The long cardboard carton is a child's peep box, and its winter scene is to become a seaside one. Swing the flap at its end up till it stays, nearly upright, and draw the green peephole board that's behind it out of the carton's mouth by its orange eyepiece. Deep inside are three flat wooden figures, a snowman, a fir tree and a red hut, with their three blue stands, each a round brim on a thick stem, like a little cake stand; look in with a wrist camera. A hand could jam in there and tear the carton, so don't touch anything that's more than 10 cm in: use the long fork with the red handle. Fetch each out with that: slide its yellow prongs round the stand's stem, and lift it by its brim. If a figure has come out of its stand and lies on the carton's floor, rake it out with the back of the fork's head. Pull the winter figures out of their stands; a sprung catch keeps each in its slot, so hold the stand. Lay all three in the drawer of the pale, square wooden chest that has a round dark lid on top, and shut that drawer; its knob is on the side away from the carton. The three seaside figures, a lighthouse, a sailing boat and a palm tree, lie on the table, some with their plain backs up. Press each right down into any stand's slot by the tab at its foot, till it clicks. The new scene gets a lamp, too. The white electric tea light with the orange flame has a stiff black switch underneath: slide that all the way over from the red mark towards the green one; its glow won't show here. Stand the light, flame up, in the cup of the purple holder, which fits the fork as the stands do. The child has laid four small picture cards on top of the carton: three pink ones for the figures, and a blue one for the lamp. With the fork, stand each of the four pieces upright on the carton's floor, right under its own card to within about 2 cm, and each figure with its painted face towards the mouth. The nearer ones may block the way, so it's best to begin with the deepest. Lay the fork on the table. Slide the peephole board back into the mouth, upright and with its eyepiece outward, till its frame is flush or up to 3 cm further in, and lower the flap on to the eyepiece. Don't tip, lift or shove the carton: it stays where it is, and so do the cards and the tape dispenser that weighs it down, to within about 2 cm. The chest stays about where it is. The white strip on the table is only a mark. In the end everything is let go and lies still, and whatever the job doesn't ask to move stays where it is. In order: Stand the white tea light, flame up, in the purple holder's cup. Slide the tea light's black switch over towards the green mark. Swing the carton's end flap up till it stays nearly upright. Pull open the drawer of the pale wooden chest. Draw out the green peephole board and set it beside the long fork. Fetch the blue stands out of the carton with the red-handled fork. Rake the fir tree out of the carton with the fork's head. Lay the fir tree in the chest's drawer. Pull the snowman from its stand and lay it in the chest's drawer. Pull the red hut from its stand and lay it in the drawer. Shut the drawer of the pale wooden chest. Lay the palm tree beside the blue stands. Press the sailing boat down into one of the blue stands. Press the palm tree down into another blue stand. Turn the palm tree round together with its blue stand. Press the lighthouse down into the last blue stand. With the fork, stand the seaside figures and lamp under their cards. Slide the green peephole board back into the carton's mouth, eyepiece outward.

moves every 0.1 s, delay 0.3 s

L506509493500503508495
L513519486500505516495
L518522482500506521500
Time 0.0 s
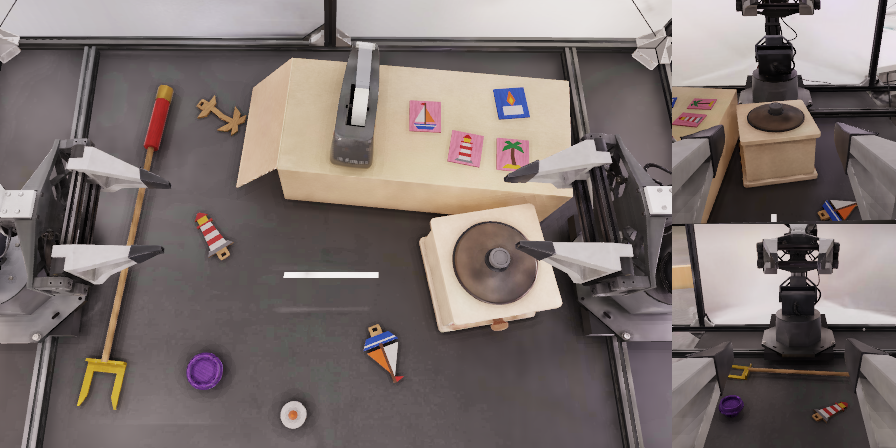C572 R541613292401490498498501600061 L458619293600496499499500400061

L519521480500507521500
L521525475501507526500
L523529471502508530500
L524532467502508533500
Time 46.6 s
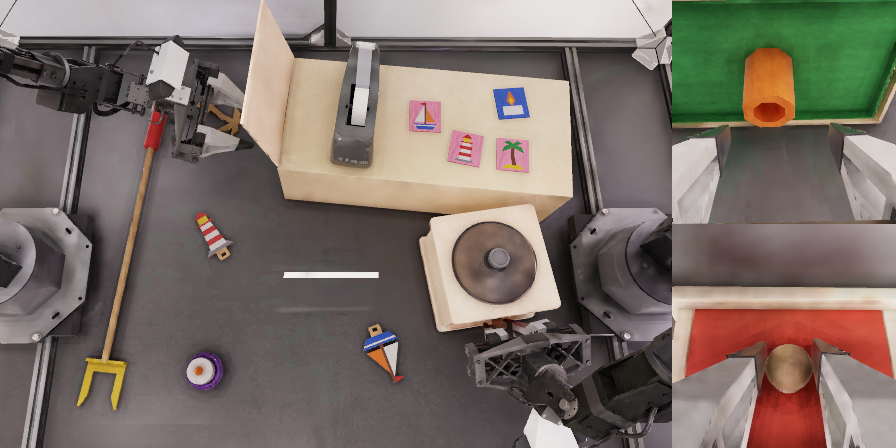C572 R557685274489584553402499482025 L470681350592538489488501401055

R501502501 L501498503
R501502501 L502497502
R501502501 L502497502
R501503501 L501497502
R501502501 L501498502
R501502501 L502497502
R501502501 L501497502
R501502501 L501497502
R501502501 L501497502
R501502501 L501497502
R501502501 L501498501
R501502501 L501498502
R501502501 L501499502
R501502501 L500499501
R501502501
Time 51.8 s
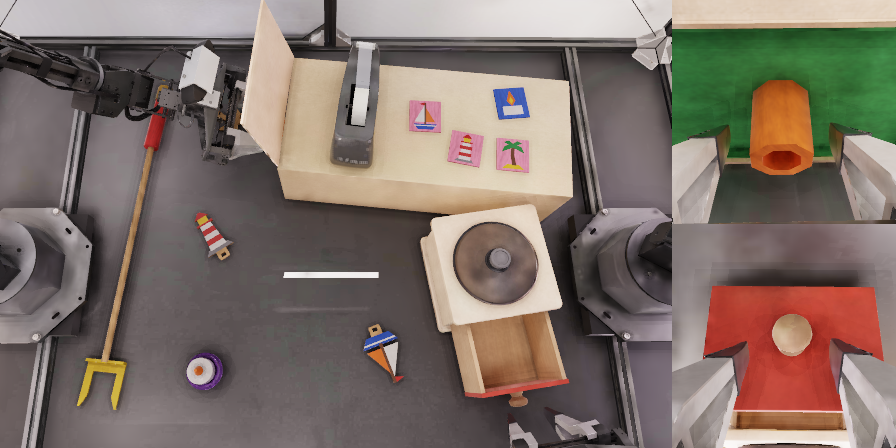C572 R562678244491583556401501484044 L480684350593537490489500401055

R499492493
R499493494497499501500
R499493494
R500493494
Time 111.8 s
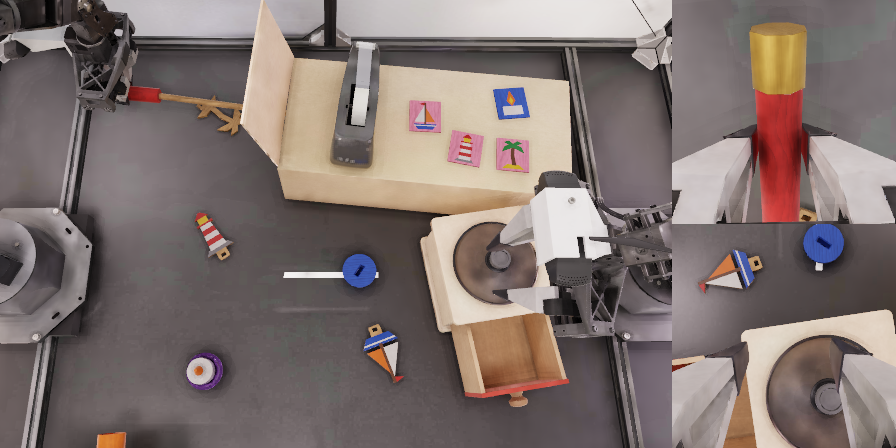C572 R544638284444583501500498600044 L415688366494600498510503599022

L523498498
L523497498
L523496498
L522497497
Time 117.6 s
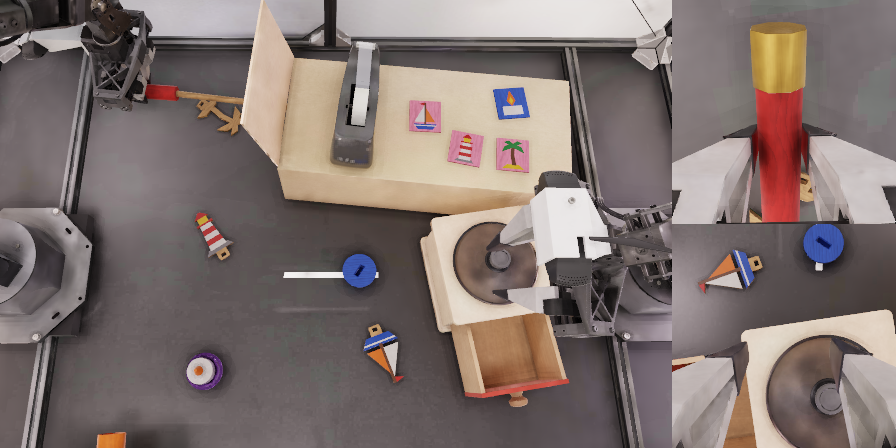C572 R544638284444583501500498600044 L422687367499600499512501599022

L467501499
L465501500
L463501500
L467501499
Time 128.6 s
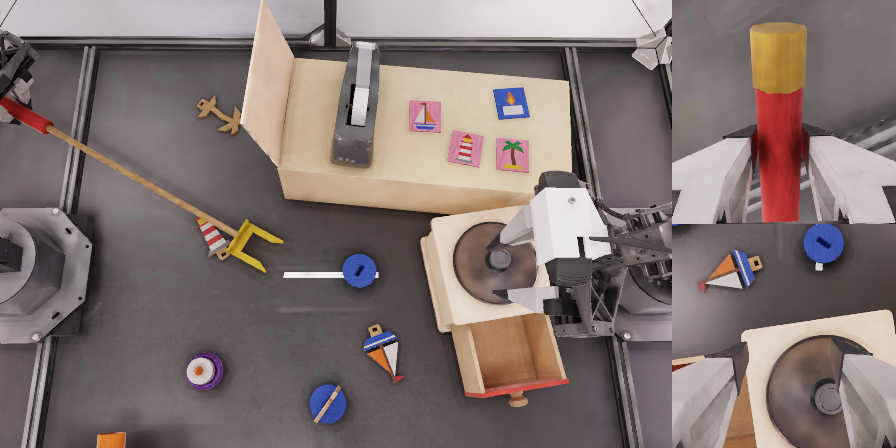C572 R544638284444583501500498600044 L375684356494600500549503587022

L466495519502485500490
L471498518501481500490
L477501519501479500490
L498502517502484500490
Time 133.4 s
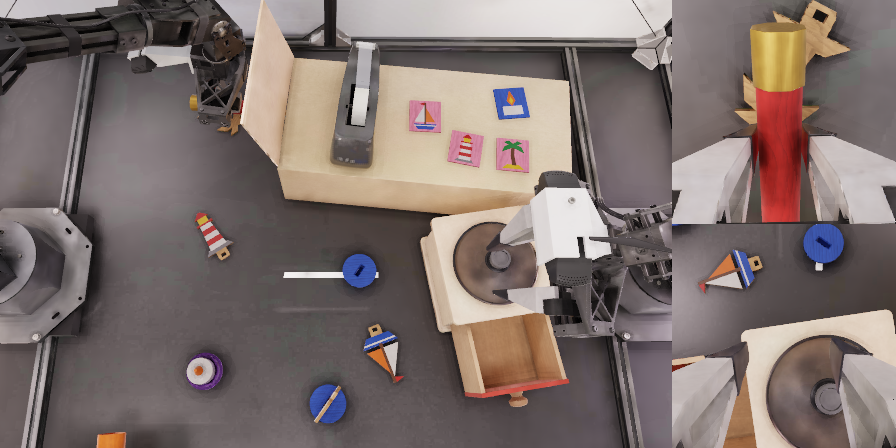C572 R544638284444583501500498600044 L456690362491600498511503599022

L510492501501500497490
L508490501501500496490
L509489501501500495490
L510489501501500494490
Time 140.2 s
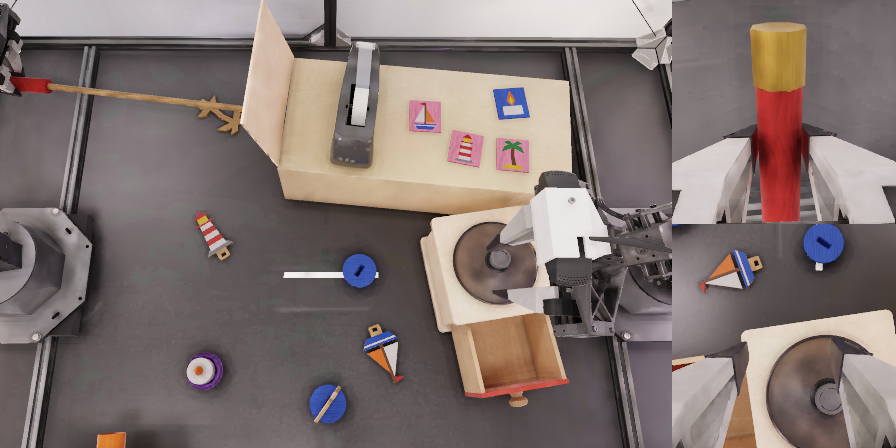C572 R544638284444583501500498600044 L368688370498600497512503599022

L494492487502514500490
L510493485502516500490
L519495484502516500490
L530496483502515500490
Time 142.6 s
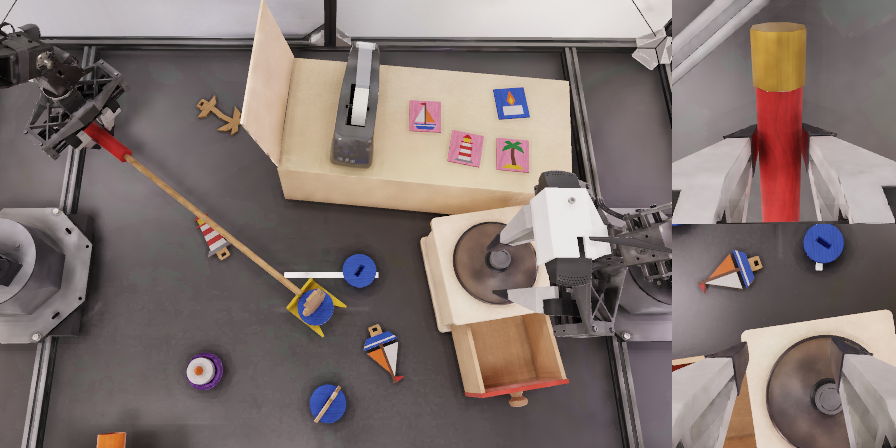C572 R544638284444583501500498600044 L409686346497600500563502578022

L507505495500502500490
L506504495
L504503496
L501503497
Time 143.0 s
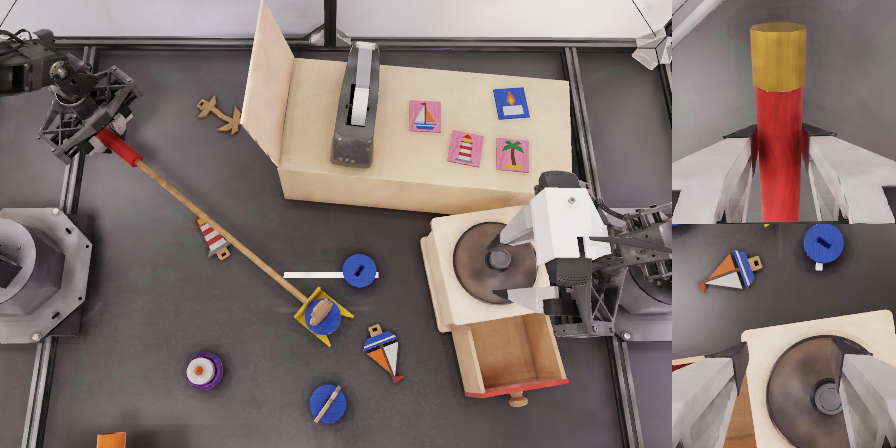C572 R544638284444583501500498600044 L412687344497600501564501577022

L499504498500500501490
L498503499501500502490
L498502498
L498501498501501502490
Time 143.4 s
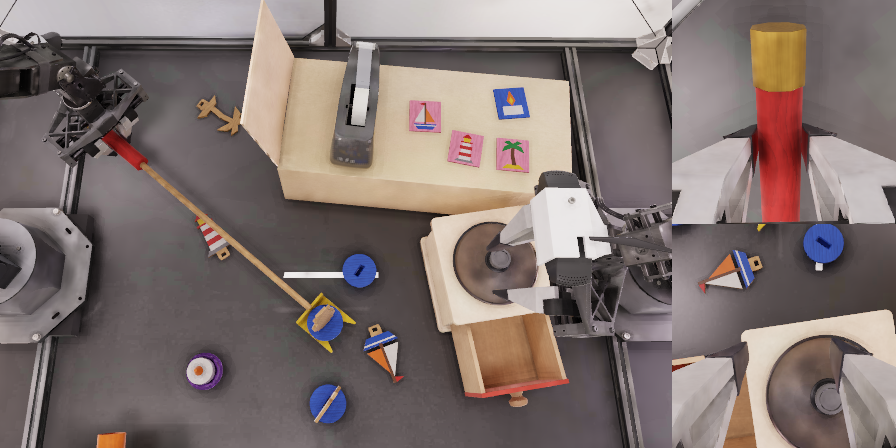C572 R544638284444583501500498600044 L414688344497600501565501576022

L498501498501500502490
L498501498
L498501498
L498501498
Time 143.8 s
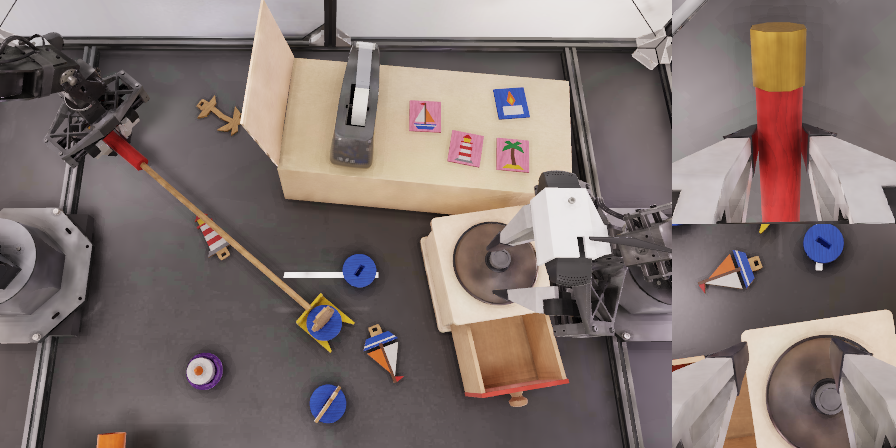C572 R544638284444583501500498600044 L414688344494600503565502576022

L498501498
L498501498
L499501498
L499501498
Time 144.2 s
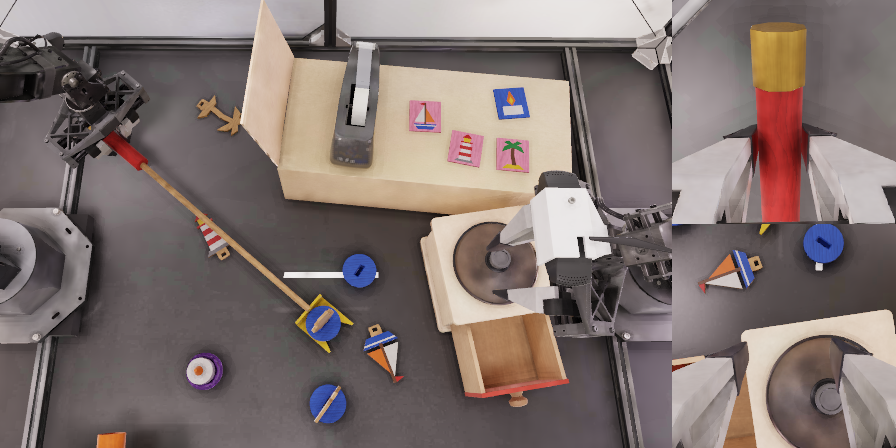C572 R544638284444583501500498600044 L413688344493600503565502576022

L499501498
L499501498
L498501497
L498501497
L499501498
L499501498
L499501498
L499501498
L499501498
L499501498
L499501498
L499501498
L499500498
hold
hold
hold
L500501499501500501490
L500501498502500502490
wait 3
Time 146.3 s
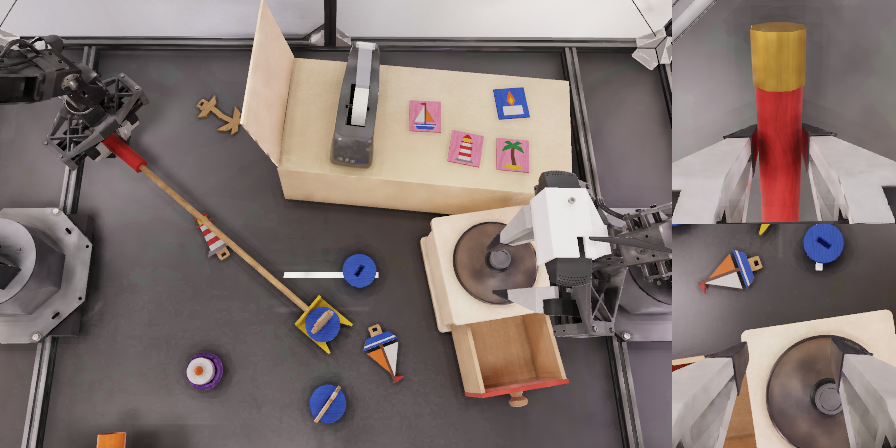C572 R544638284444583501500498600044 L413689344493600503565502576022

hold
hold
hold
hold
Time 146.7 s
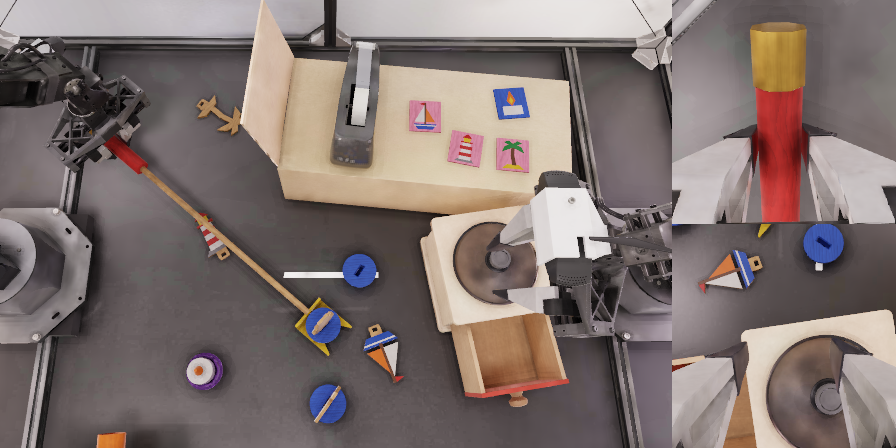C572 R544638284444583501500498600044 L413689343491600504565502576022

hold
L493501506
L486501511
L481500516
L479500518
L479500520
L479499523
L475498526
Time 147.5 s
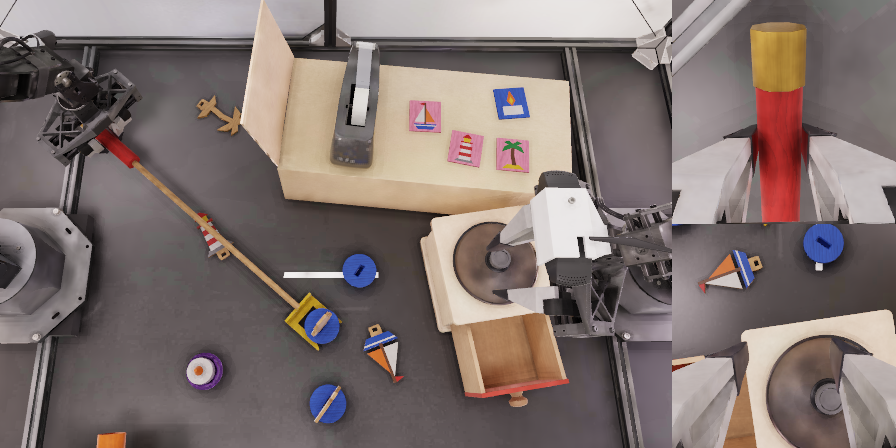C572 R544638284444583501500498600044 L410689346492600505566502575022

L473497528
L468491521501495500490
L464485513501491500490
L461482507501489500490
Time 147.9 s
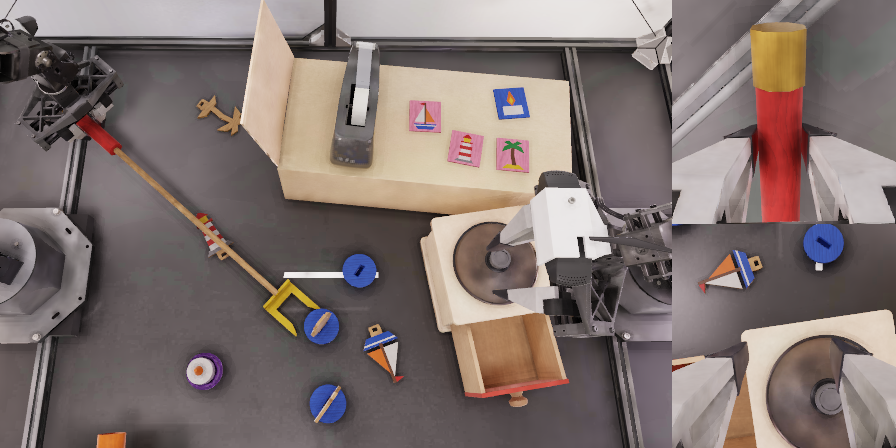C572 R544638284444583501500498600044 L402689351491600504566503575022

L473485507501492499490
L471489506501492499490
L467491506502491499490
L458491506502488500490
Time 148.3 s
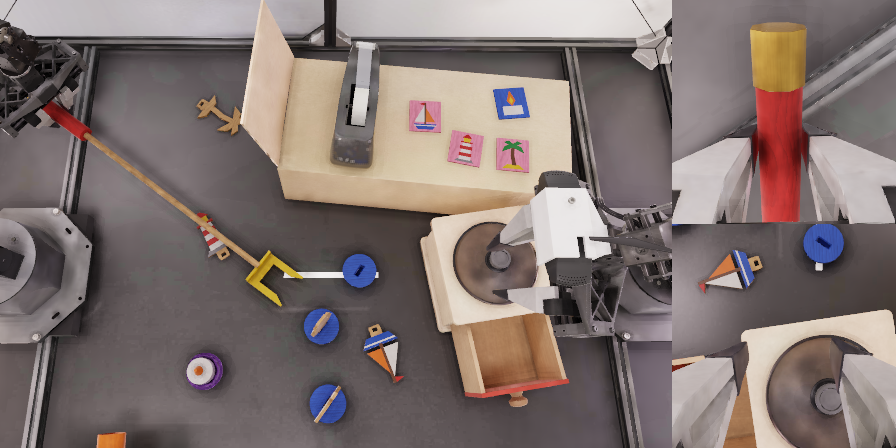C572 R544638284444583501500498600044 L389686356491600503559503581022

L469493506502491500490
L469494505502490500490
L465495504502489500490
L456494504502486500490
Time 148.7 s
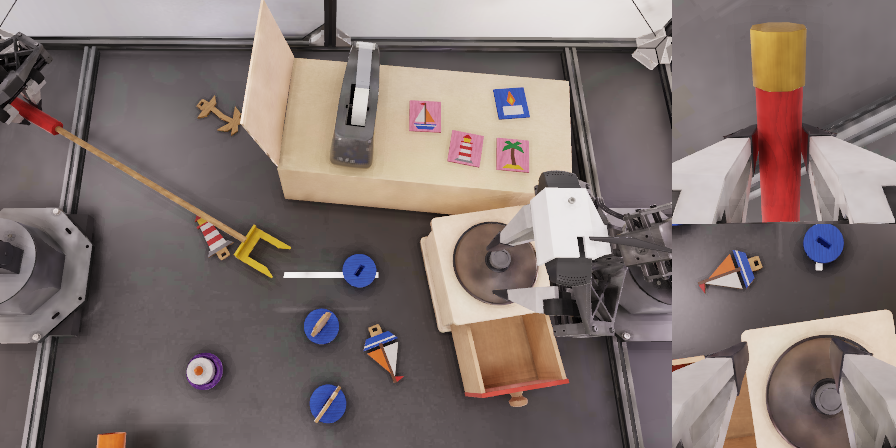C572 R544638284444583501500498600044 L378684356491600501549503587022

L469495504501490500490
L471495500501487500490
L467494498501483500490
L472495498501485500490
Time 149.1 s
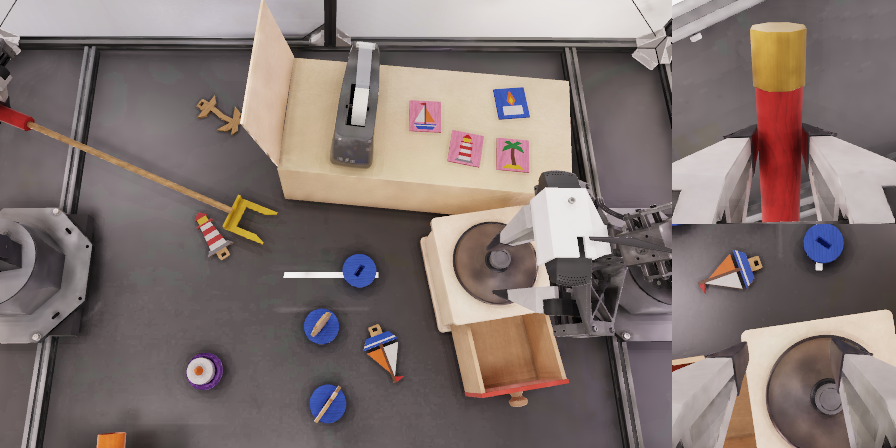C572 R544638284444583501500498600044 L366683355491600501537503593022

L488495497501486500490
L503496495500486500490
L518495496501490500490
L530497496501496500490
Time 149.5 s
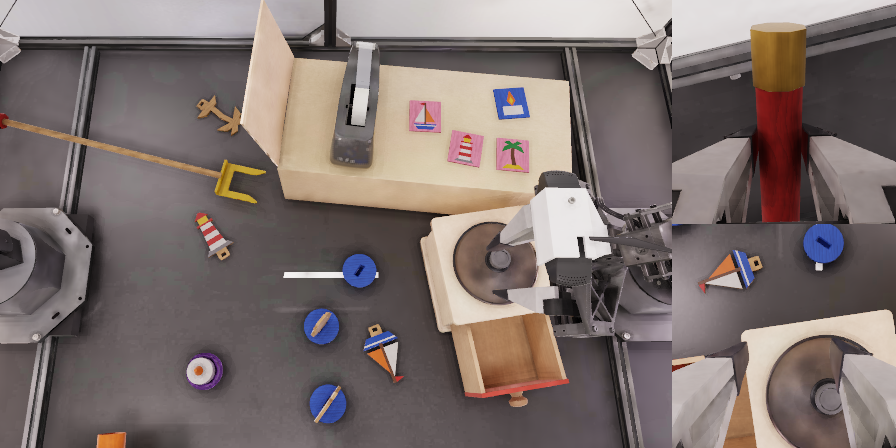C572 R544638284444583501500498600044 L358682353490600499521503598022

L538499497
L539500497
L539500496
L539500495
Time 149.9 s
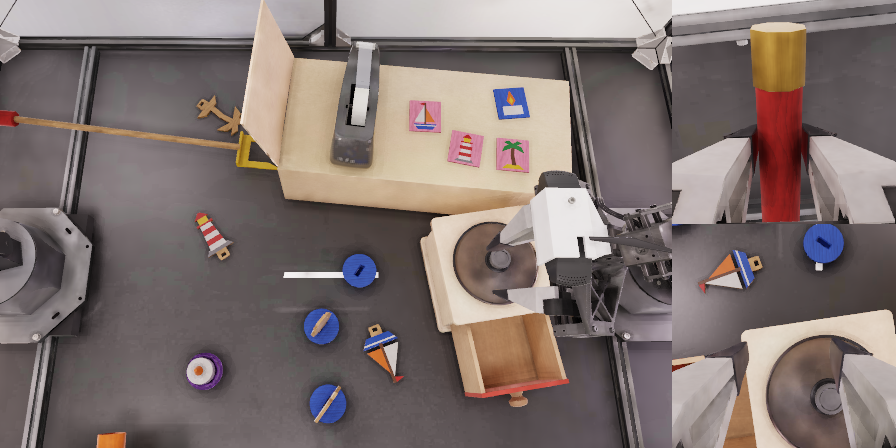C572 R544638284444583501500498600044 L365681352490600499510502600022

L540500495
L541500495
L541500495
L541501495
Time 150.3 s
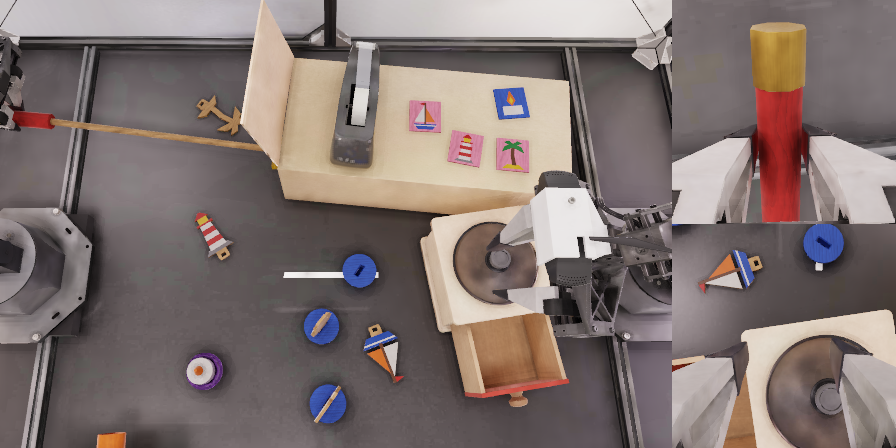C572 R544638284444583501500498600044 L379681351490600500510501600022

L541501495
L541501496
L542499499
L543499500
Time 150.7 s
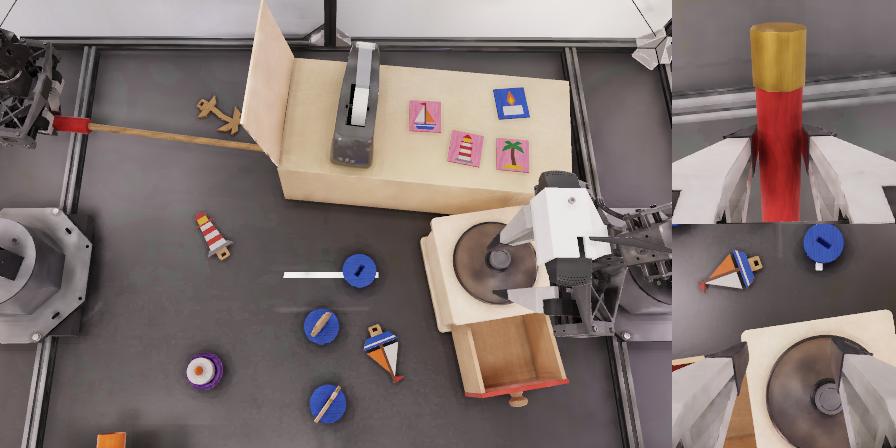C572 R544638284444583501500498600044 L393681349490599500510501600022

L543499499
L543499499
L544499499499501499490
L544499499
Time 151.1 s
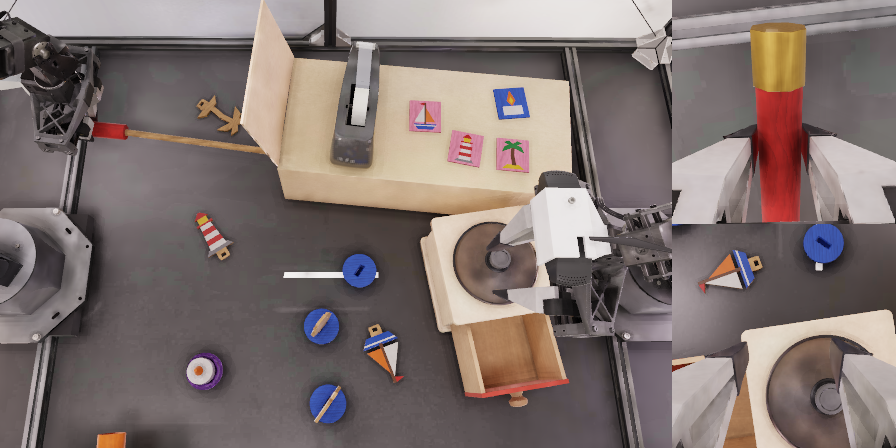C572 R544638284444583501500498600044 L407681347489599500510501599022

L544499499
L544499498
L545498498
L546498498
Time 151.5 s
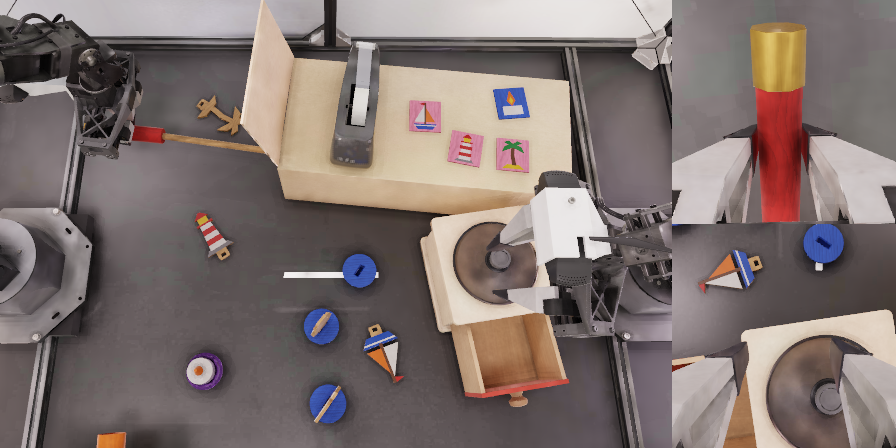C572 R544638284444583501500498600044 L421681345489599499511502599022

L545499498
L542499498
L530498499
L525500500
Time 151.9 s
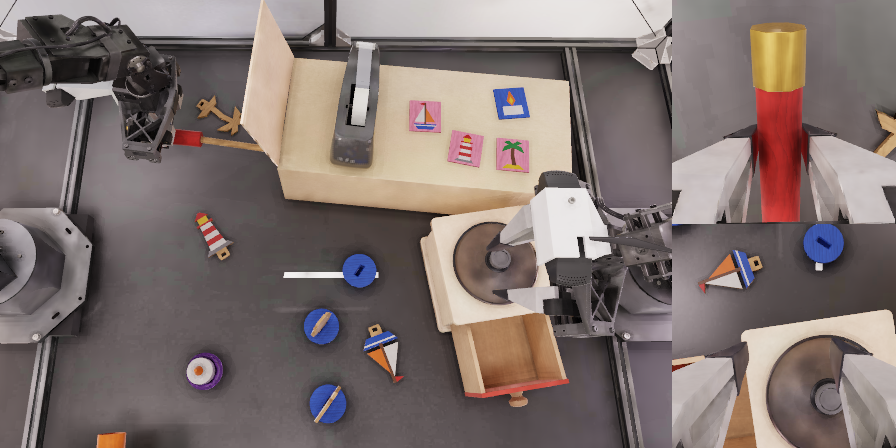C572 R544638284444583501500498600044 L436682344489599499511502599022

L523502501
L519502501
L516504500
L513505501
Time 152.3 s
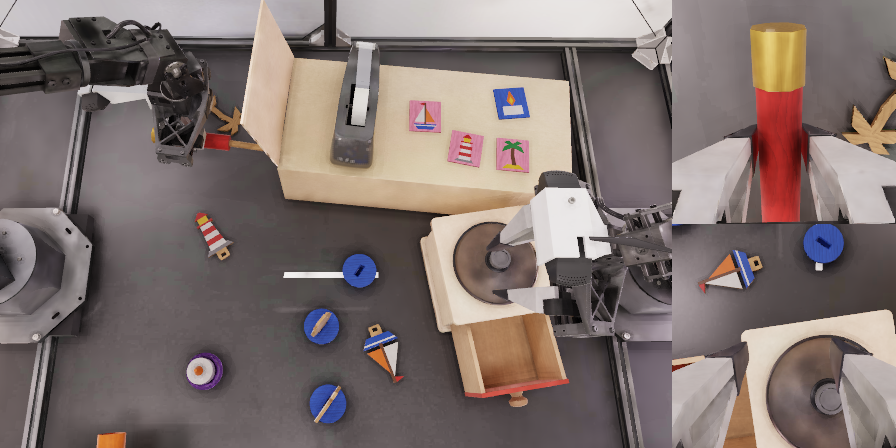C572 R544638284444583501500498600044 L446682343489599500511502599022

L511505501
L508504502
L506505502
L505504502
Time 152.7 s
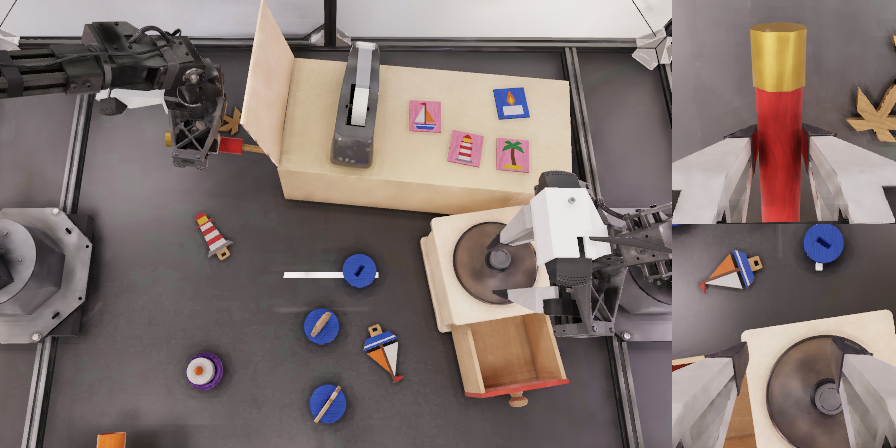C572 R544638284444583501500498600044 L450685342488599499511502599022

L504505501
L503507500500499500490
L503506501
L502505500
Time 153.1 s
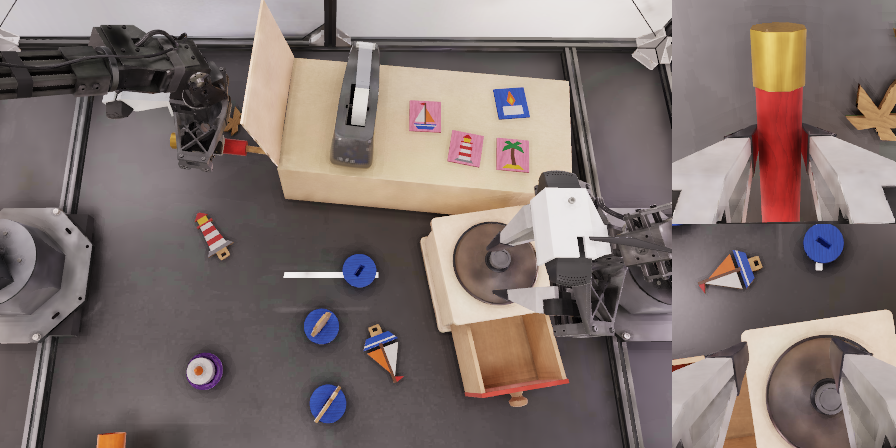C572 R544638284444583501500498600044 L451687343489599500511502599022

L501502501
hold
hold
hold
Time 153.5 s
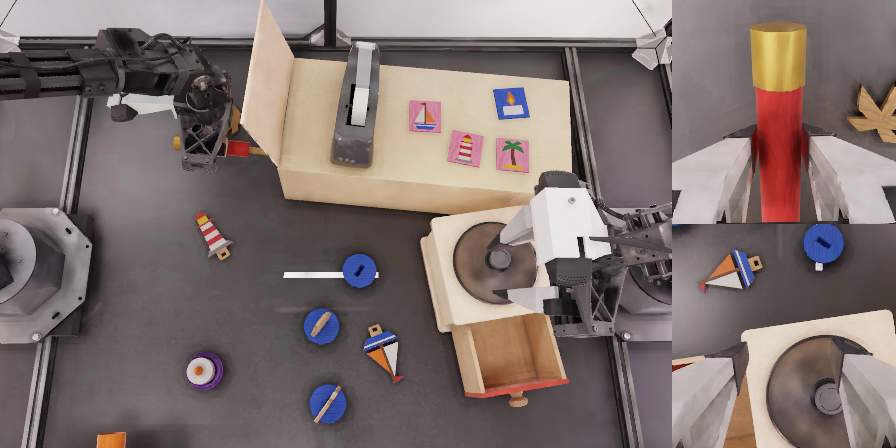C572 R544638284444583501500498600044 L451688343489599500511501599022

L495500500
L489499501500500501490
L484500501
L481498503
L480497504
L480497504
L478496505
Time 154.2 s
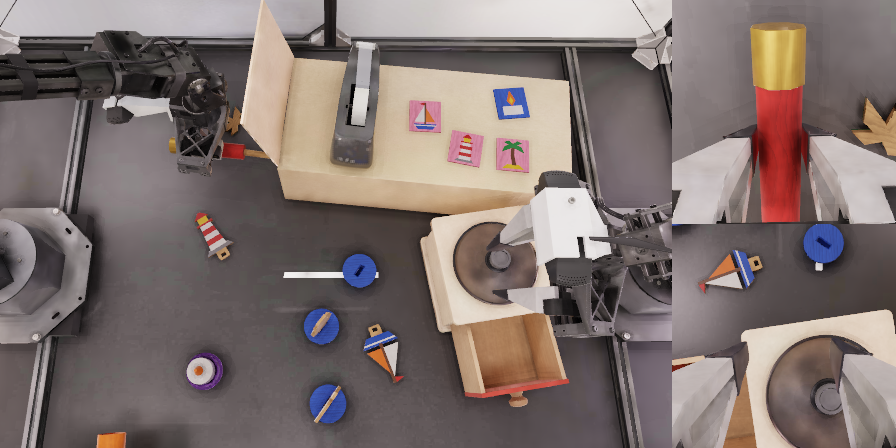C572 R544638284444583501500498600044 L449689342488599499511502599022

L475497505
L471497505501500500490
L469497504
L468497504
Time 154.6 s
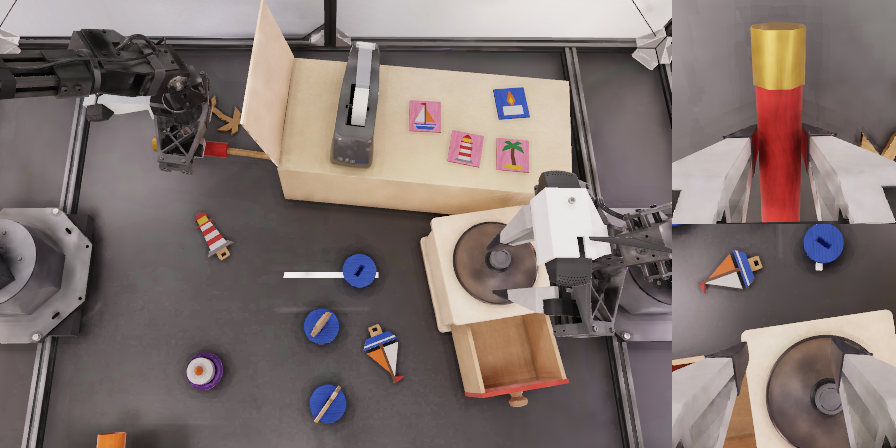C572 R544638284444583501500498600044 L442689343487599499511502599022

L467498503
L467498504
L467498504
L468499503500500501490
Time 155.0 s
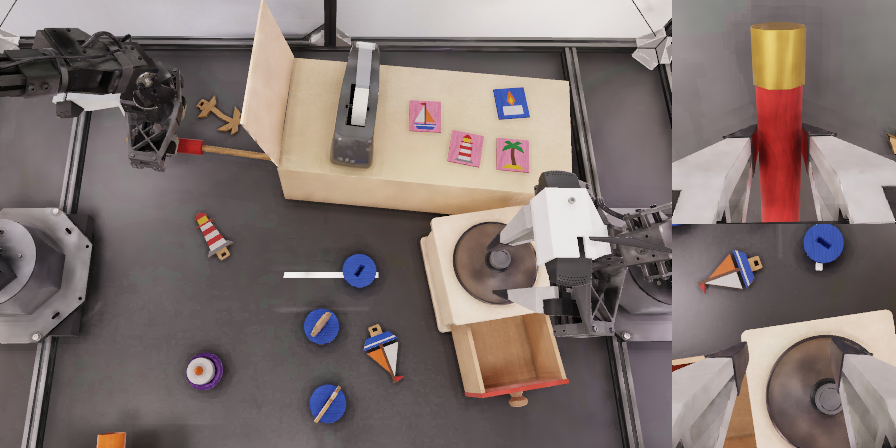C572 R544638284444583501500498600044 L433689344487599500511502599022

L467499503
L467499502
L466500503
L466500503
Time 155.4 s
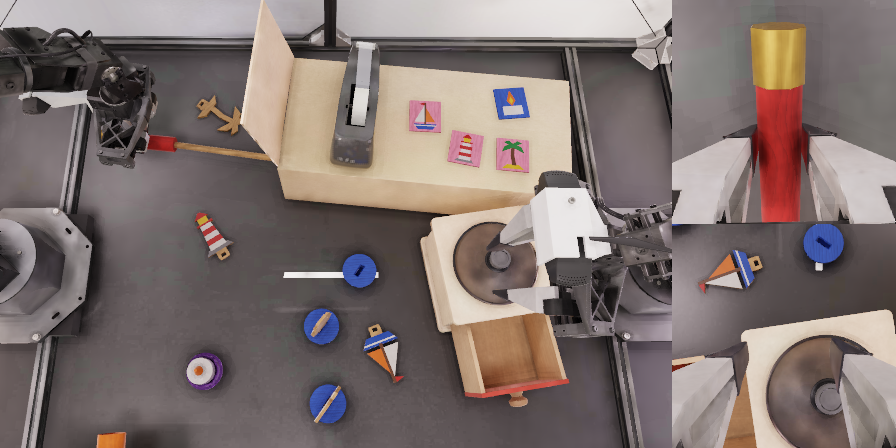C572 R544638284444583501500498600044 L421688345487599500511502599022

L466500502
L467500502
L467500502501499501490
L467500502
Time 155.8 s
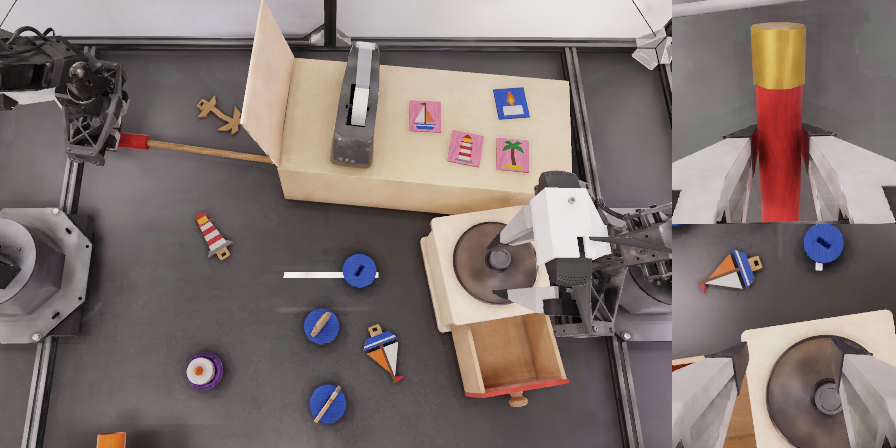C572 R544638284444583501500498600044 L410688346487599500512502599022

L467500502
L467500502
L467501502
L467501502500499501490
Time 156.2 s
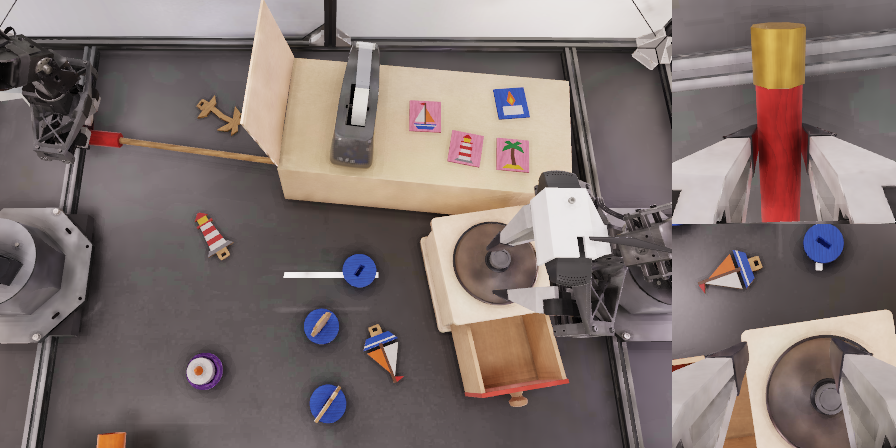C572 R544638284444583501500498600044 L401688347486599500511501599022

L467501501
L467500501500500502490
L467500501
L469501501
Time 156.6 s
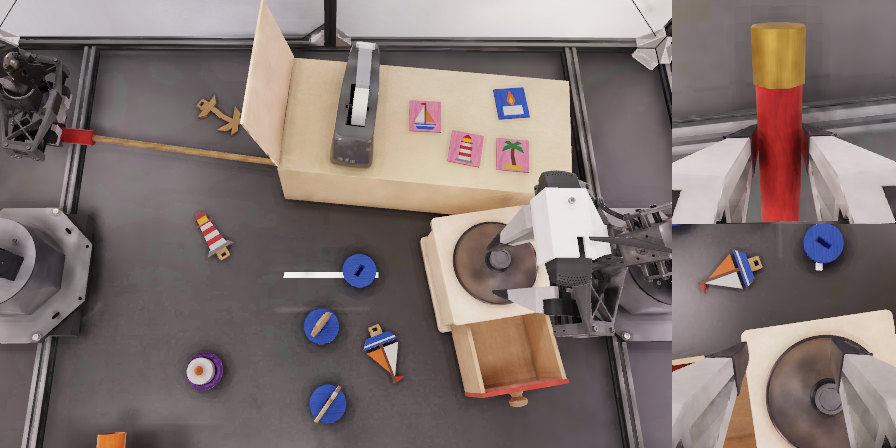C572 R544638284444583501500498600044 L390688348486599500511501599022

L470501502
L472501501
L472501501
L473500502
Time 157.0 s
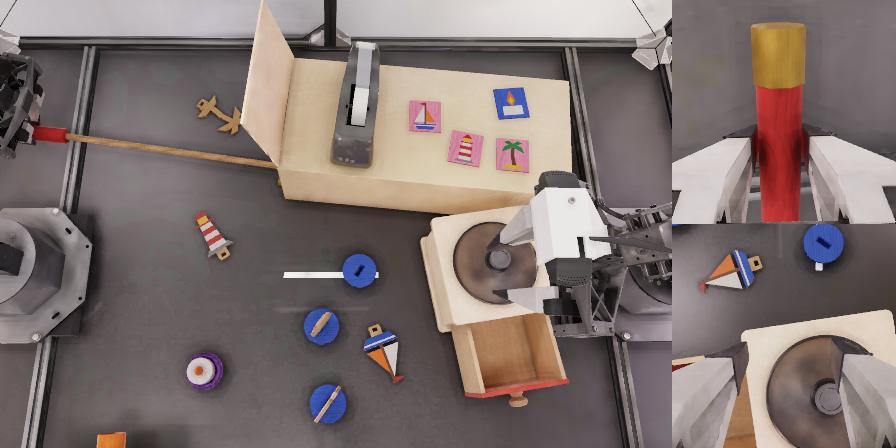C572 R544638284444583501500498600044 L379688349484599500511501599022

L473501503499500501490
L473500505
L472499506
L471499506
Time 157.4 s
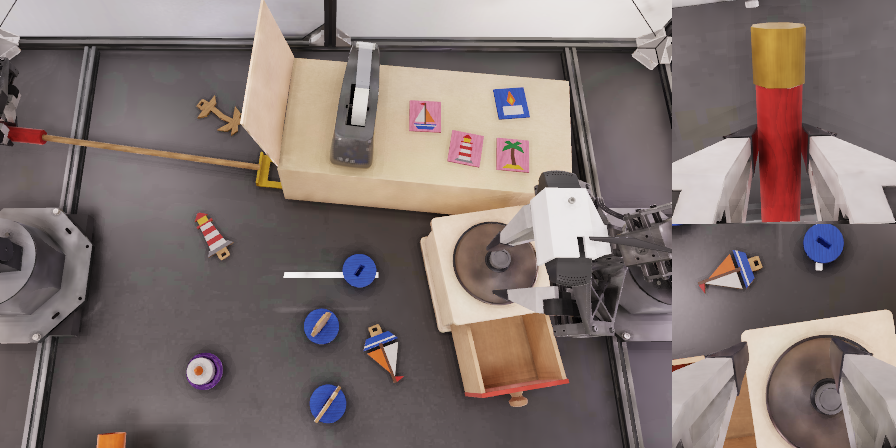C572 R544638284444583501500498600044 L369688349484599499511502599022

L471499507501499501490
L477493506501499497490
L482487505500500493490
L483488505501499494490
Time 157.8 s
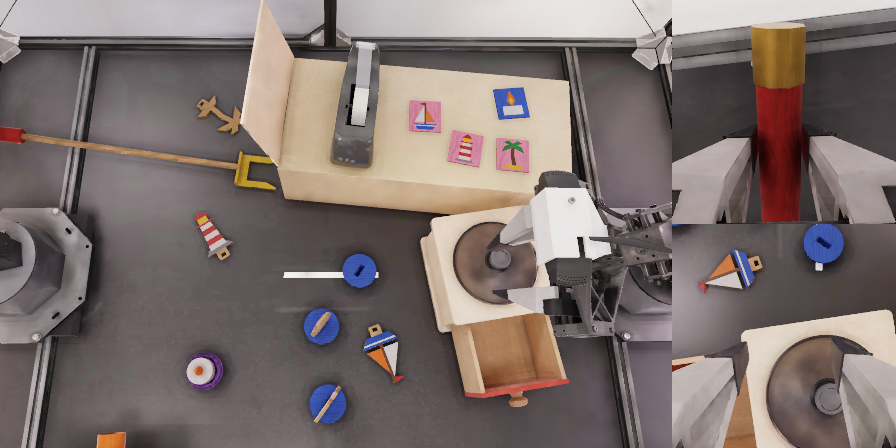C572 R544638284444583501500498600044 L360689349484599499511503599022

L484492505501498497490
L486495505
L488496505
L488497504
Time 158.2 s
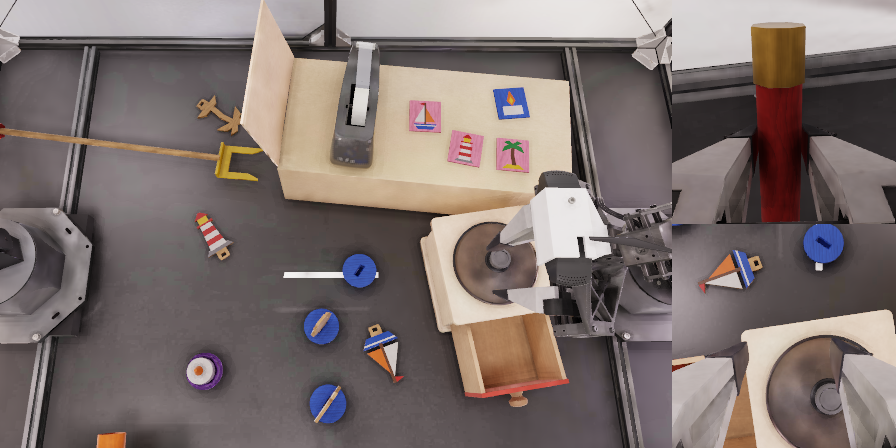C572 R544638284444583501500498600044 L355686350490599498512503599022

L487497504
L488497504
L490497504
L493498504
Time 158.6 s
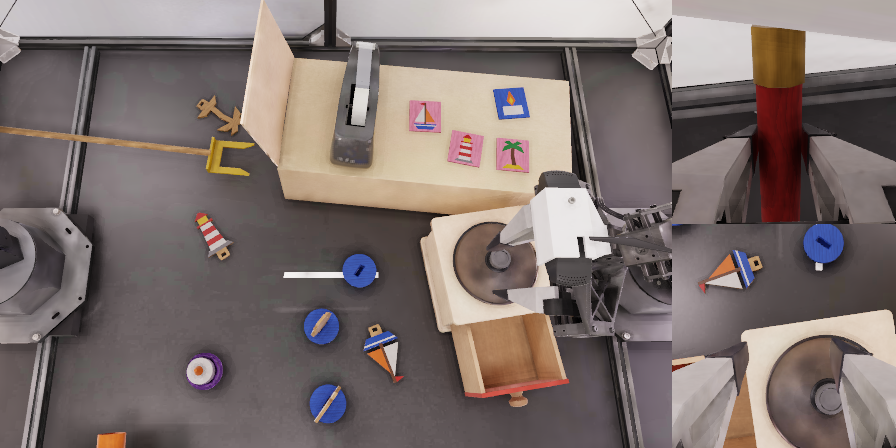C572 R544638284444583501500498600044 L351685350490600498511503599022

L495498504
L496498504
L496498504
L496498503
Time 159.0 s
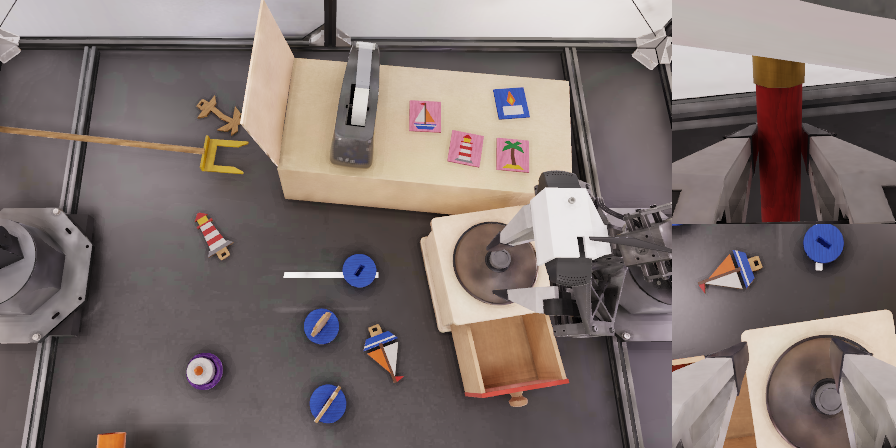C572 R544638284444583501500498600044 L349685351490600498511503599022

L495498503
L496498503
L496498504
L496498504
L496498504
L496498504
L496498504
L497498503
L497498503
L497498503
L496499503
L497498503
L497499503
L497499503
L497499502
L497498503
L497499502
L497499503
L497499503
L497499502
L501498504501508500490
L505497506501516500490
L510494509501521500490
L514491511501523500490
L518489513501523500490
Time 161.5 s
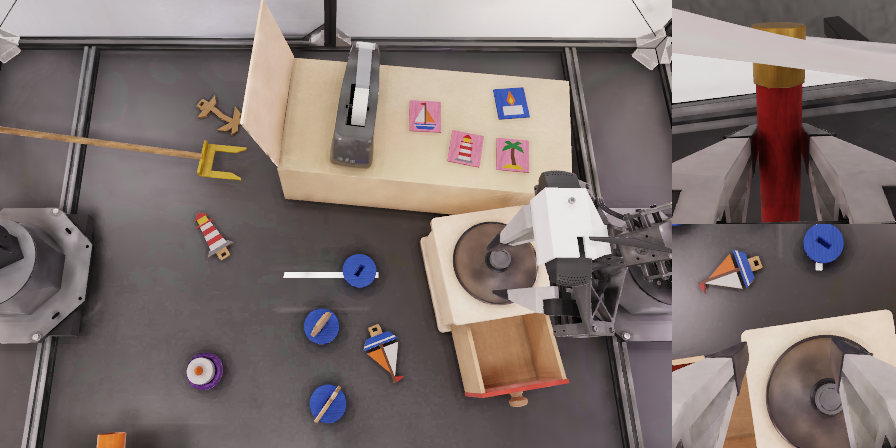C572 R544638284444583501500498600044 L349685351491600498514503599022

L519488514502523501490
L523489515502523501490
L525490514502523501490
L528492513502523500490
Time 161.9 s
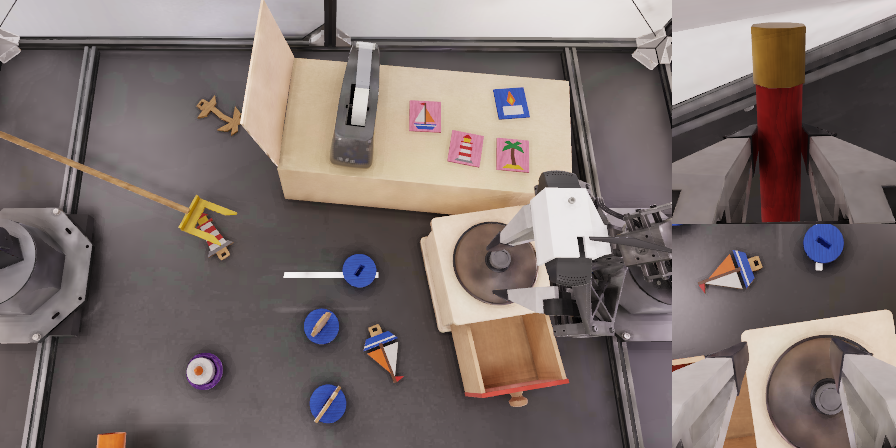C572 R544638284444583501500498600044 L353683353491600500539503592022

L530495511502523500490
L534499509503523500490
L537502505502523500490
L541507502501522500490
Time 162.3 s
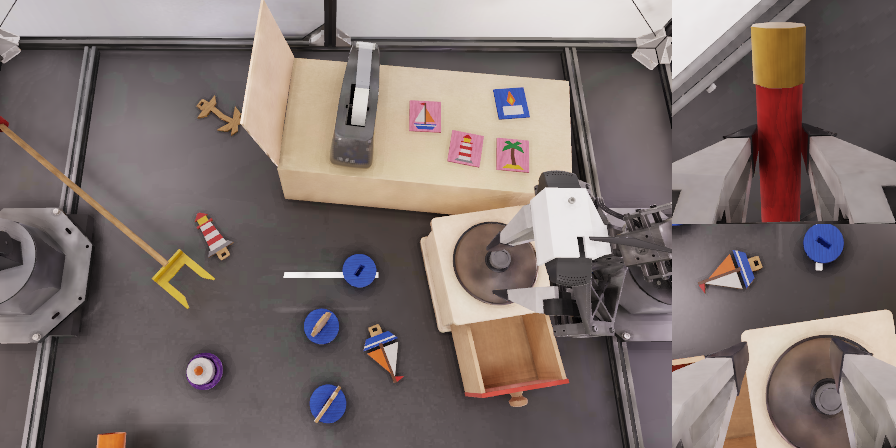C572 R544638284444583501500498600044 L361681356492600503563503578022

L542510499501522500490
L530508499501516500490
L529509497501515500490
L532511497500515500490
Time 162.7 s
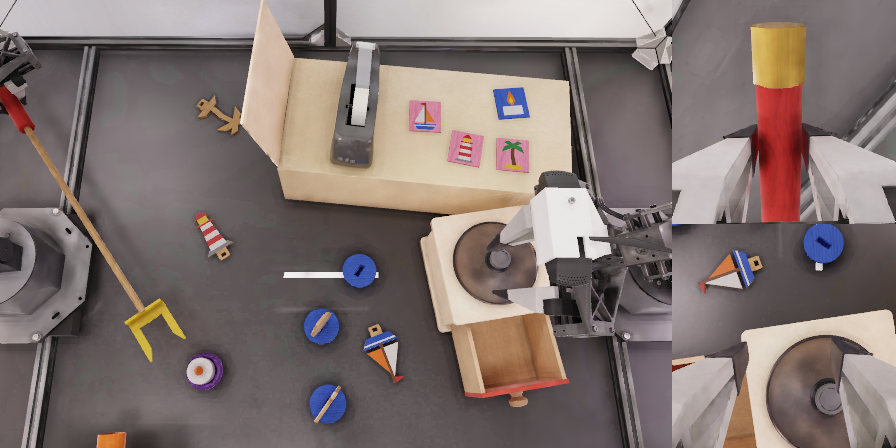C572 R544638284444583501500498600044 L375682359493600507583502555022

L533511497500515500490
L535512496499516500490
L536512496500516500490
L536512496500515500490
